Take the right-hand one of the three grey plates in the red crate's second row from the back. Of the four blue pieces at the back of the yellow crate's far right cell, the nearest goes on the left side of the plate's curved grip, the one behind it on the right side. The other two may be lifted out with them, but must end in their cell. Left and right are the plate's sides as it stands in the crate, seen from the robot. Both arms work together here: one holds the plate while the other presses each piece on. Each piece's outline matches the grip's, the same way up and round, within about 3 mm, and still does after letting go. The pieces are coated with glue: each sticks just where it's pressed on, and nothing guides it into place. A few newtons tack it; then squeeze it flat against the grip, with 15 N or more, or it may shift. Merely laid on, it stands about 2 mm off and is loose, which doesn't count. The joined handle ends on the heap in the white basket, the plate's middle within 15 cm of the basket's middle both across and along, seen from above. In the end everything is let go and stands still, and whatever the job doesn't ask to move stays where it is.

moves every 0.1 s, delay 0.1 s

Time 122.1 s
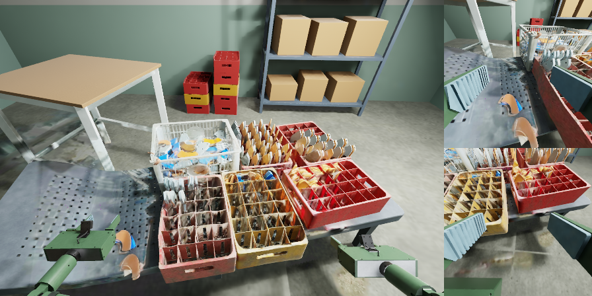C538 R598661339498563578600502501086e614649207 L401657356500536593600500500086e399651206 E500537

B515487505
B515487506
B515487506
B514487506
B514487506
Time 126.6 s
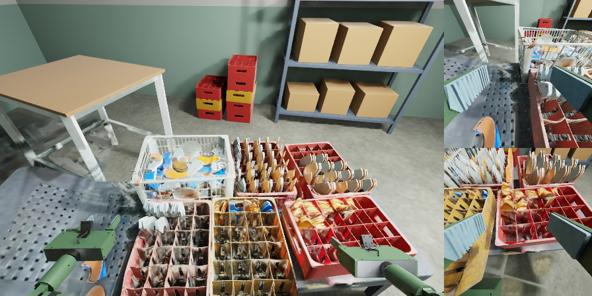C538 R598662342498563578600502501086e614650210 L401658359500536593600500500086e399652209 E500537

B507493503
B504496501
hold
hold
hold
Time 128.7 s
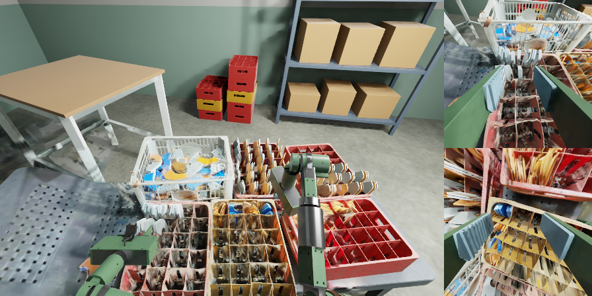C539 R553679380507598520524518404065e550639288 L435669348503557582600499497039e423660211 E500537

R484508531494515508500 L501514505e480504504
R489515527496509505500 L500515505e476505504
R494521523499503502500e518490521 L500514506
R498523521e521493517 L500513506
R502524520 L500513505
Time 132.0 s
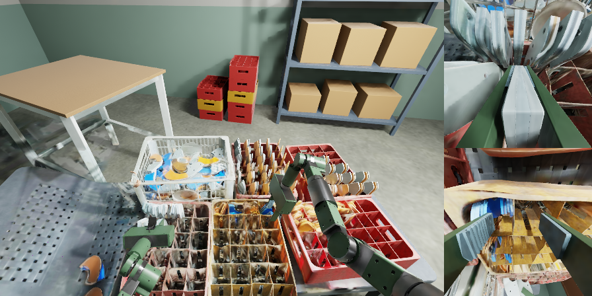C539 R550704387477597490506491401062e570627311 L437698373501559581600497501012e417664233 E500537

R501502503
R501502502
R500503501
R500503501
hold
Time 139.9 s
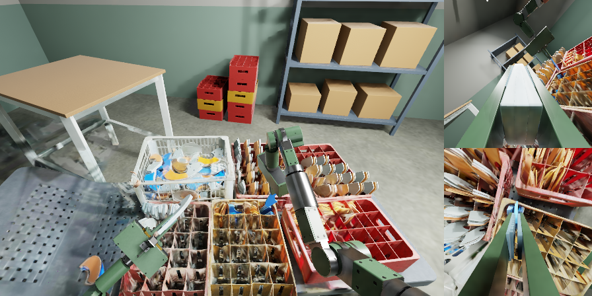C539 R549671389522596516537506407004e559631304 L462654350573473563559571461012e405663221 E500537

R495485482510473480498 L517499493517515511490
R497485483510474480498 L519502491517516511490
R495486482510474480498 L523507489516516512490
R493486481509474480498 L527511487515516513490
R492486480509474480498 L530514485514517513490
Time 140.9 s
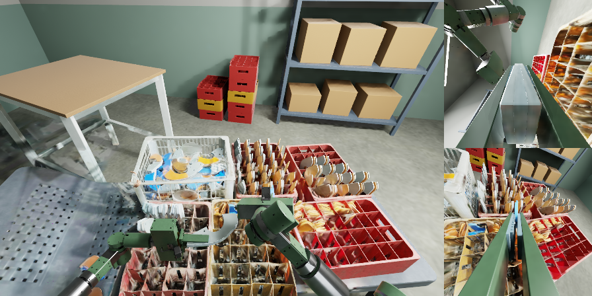C539 R541654370533554578594474478004e583654282 L489665336600495497504599491012e388660260 E500537

R486491478509477477498 L514501496506506504490
R483494476510480475498 L505496500503502500490
R479494475511480474498e520507481 L501493502
R478494476511481474498e518509475 L500490503501500498490
R479497474511482474498 L500492503
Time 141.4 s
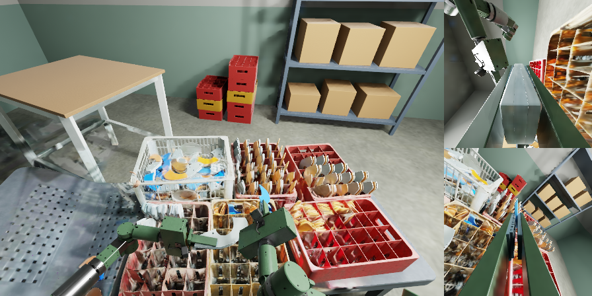C539 R531648357511522597572430507004e601657276 L495665333599502486498600500012e388658268 E500537

R478498473511481473498 L501495502501500499490
R477499473511481473498e524503478 L500497501
R477498473511481474498e523508461 L500498500
R480501473509482476498
R482501476509483477498 L500499501
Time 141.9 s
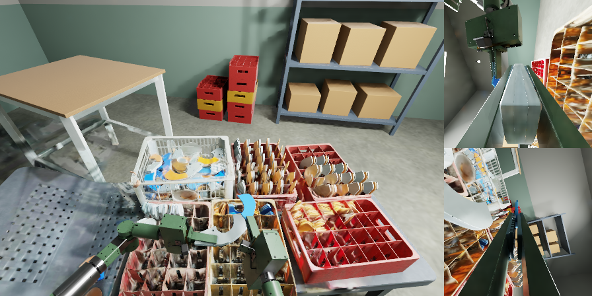C539 R518646342481502598524403507004e613659265 L495663334599501486499600501012e389658268 E500537

R487509484507488483498e516501476
R492518490504493489498e508503475
R496516495501497495498
R500510499
R500504500e497503484
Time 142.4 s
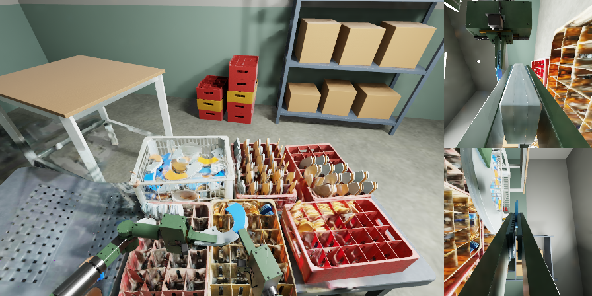C539 R513651336466499594501400499004e620659256 L495663334599501486499600502012e389658268 E500537

Re497503484
R500502499
hold
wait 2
R502510497500505501498
R505520494501509502498
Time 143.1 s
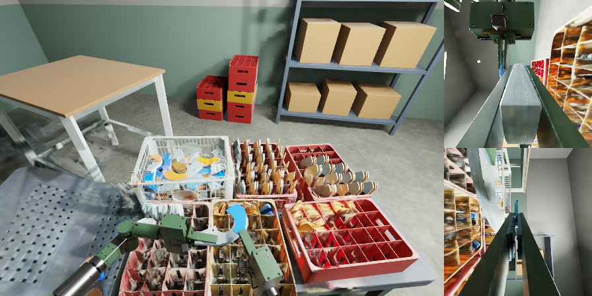C539 R514652336468499595501400499004e619660251 L495662334599501486499600502012e389658268 E500537

R502517494500506501514e481507463
R501511497500503500500e485505463
R501507498
R499502499
R501500499e493501478
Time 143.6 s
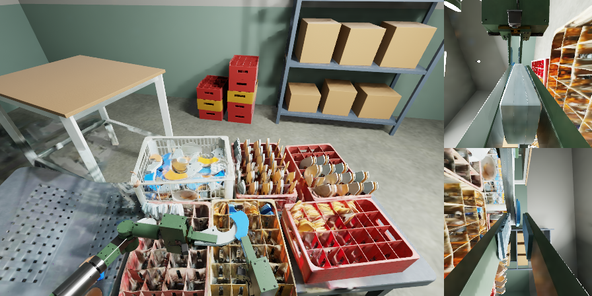C539 R515660335476498597502400499017e612663238 L495663334599501486499600501012e389658268 E500537

R502499499e492500471
R503500492499500499500
R504499486499500498500
R503495490494497491508e501496473
R502492497488493484508e501497481
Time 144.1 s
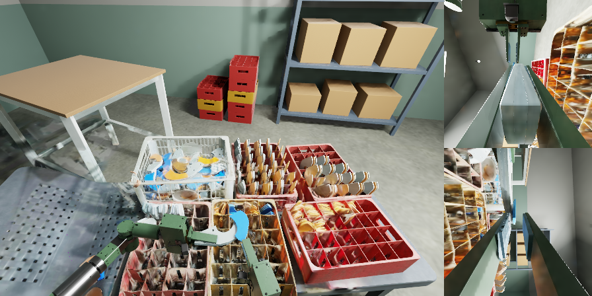C539 R516658331474501597498400501019e610663231 L495663334599501486499600501012e389658269 E500537

R501487504483491481509
R497484508480490478507
R495482509480488476509
R496482510480488476507
R498486511479487478506
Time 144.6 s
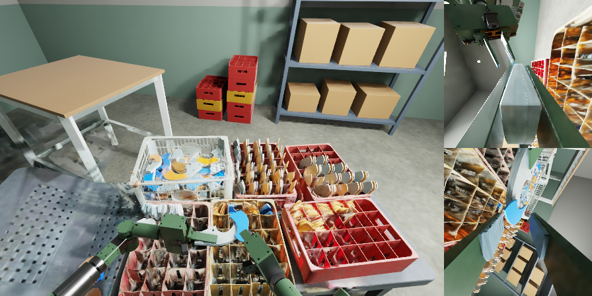C539 R516653333468546583453417529037e605662248 L495663334599501486499600501012e389658268 E500537

R496489511479485480500
R497492510478483481500
R497493509477482482500
R497494509478482482505
R498494509478482482505
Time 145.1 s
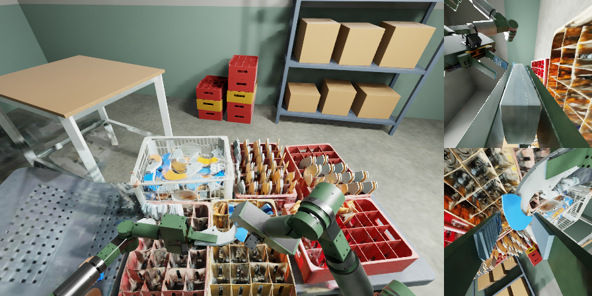C539 R516650338475586544416458535043e584651287 L495663334599501486499600501012e389658268 E500537

R499495508478482482500
R499496509478483482500e483453549
R499503507483488487500e493465534
R500508505490492491500
R501512502495496496500
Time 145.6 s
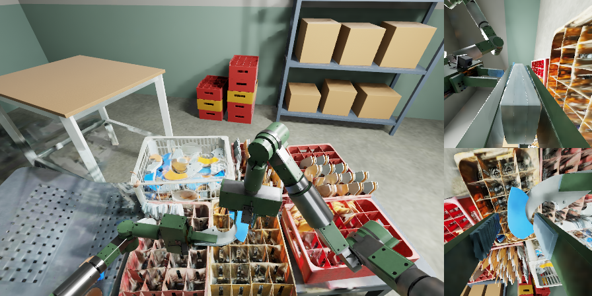C539 R515650342494600506402493518046e575631310 L495663334599501486499600501012e389658268 E500537

R502512502
R501507501e507500502
Re505497503
hold
hold
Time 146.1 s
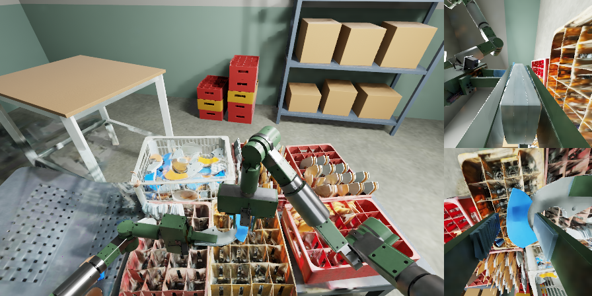C539 R515655342498600501401498514046e575631311 L495663334599501486499600501012e389658268 E500537

hold
R500508499498502503500
R499515498496504506500
R500513498498502503500
R500509499
R500504500500500500472e509496505
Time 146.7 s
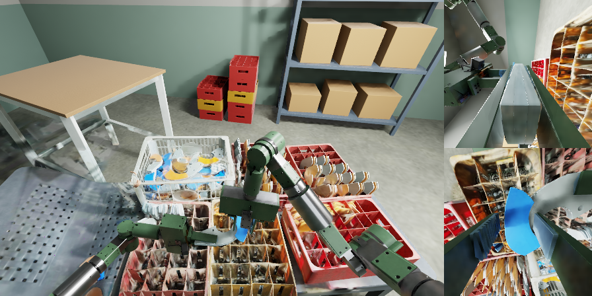C539 R515659342493600498402494517046e577634309 L495663334599501486499600501012e389658268 E500537

R501501500500500500472e509494507
R501499501500500500485
R500499500500500500485
R499494499500500500485
R497489499
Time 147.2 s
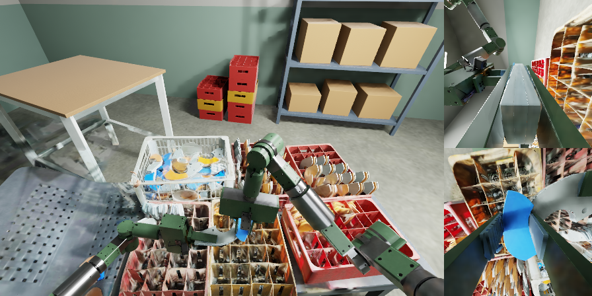C539 R515660342493600498402494517035e579633310 L495662334599501486499600502012e389658268 E500537

R496489500500507500490
R495490500500514499490
R492496499500524498490e490496501
R488501497500533497490e486498498
R489502498500529497490
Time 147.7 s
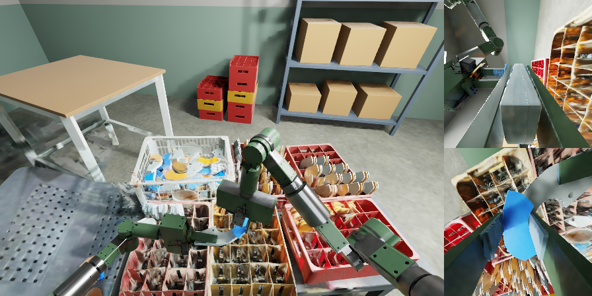C539 R512656341495600500412496547035e575631310 L495663334599501486499600501012e389658268 E500537

R490502498500524498490
R494503499500514499490
R497504499501503500490
R499503500e505498503
Re504497504
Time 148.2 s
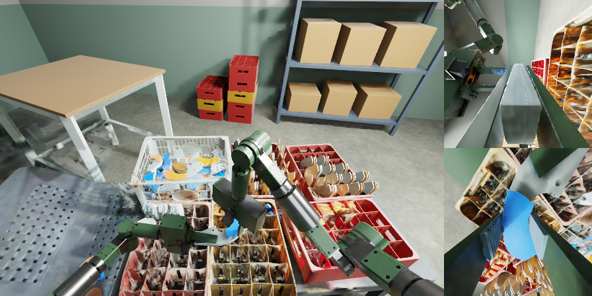C539 R509658341498600501429497570035e570632308 L495663334599501486499600501012e389658268 E500537

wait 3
R500500500
R500501499
R500502499
R500502500500501499490
R500502500
R500501500e506496505
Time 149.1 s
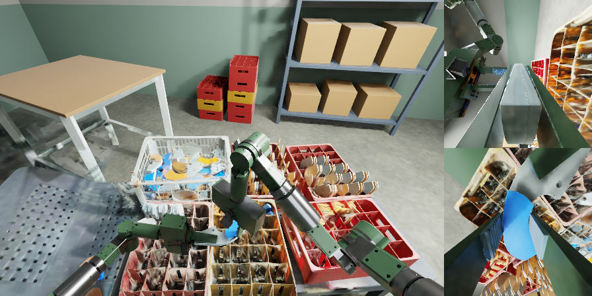C539 R509658341498600502429497570035e571632309 L495663334599501486499600501012e389658268 E500537

Re506496505
hold
hold
hold
hold
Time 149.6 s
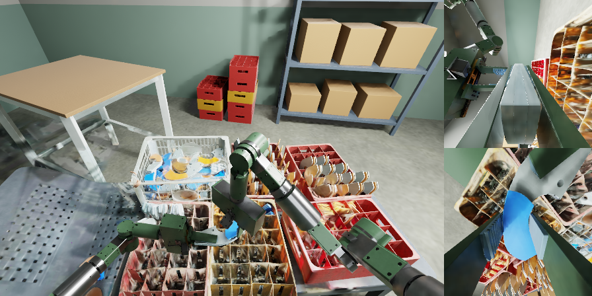C539 R508659341498600502429497571035e572631310 L495663334599501486499600501012e389658268 E500537

R501501499
R501502499
R501502499
R501502500
R500502500
hold
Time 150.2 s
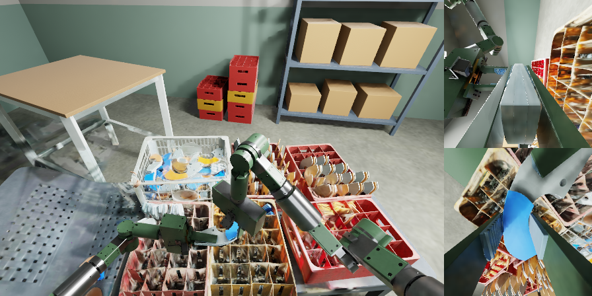C539 R509659340498600502429497571035e572631310 L495663334599501486499600501012e389658268 E500537

Re503497504
Re503497504
hold
hold
hold
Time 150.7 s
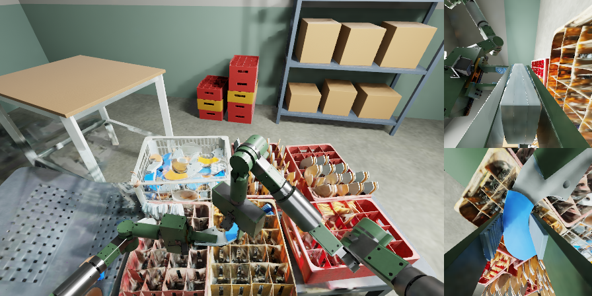C539 R509660340498600502429498571035e573631310 L495663334599501486499600501012e389658268 E500537

hold
R500499500
R500498499
R499498500
R499497501
R500498501
Re503496504
